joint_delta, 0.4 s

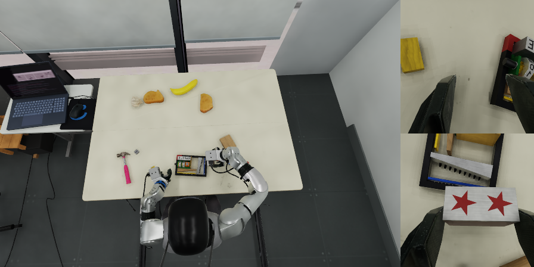R joints -57 -58 57 8 19 20 61, 298 -110 83, 5 52 -85, 100 2 7, 62. L joints 3 15 2 -33 -69 57 42, 256 136 56, 71 -12 -70, 19 -92 35, 48. Camera 68 -35 1104, 35 -2 -94, -7 -100 0

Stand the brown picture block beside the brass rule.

R555570439503598509428488 L536465409477726408643499
